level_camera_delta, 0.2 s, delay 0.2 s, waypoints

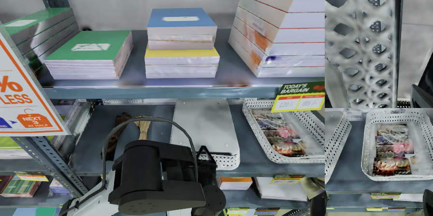R 431 328 186, -1 54 84, 100 4 -1, 98. L 130 491 293, 16 1 99, -7 -100 2, 69. Camera 557, -1 67 74, 100 2 0

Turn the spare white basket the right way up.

R500500500 L501499500500501499456
